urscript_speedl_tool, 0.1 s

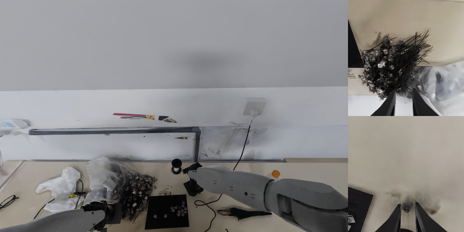R 102 910 419, -1 100 3, 90 -1 43, 17. L -254 774 271, -3 94 35, -100 -1 -5, 20. Base. Camera 926, 0 66 75, 100 1 0

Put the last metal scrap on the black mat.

speedl(in_tool([0.000, 0.000, 0.000, 0.00, 0.00, 0.00]), a=5) # right
rq_move(223) # right
speedl(in_tool([0.000, 0.000, 0.000, 0.00, 0.00, 0.00]), a=5) # left
rq_move(199) # left
set_base([0.000, 0.000, 0.00])
